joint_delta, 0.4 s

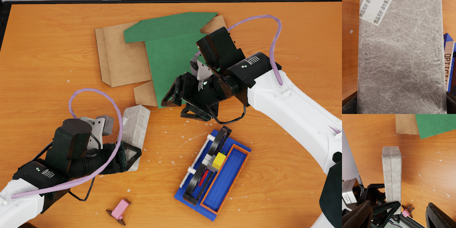R joints 31 103 83 -45 -35 49, 308 -2 156, 0 67 -74, -17 -73 -66, 56. L joints -27 64 25 -9 23 -38, 224 114 73, 37 -63 -69, -12 -76 63, 65. Camera -7 -6 850, 40 2 -92, 0 -100 -2

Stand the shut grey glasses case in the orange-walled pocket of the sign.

R500500500500500500501 L521555477648616516460
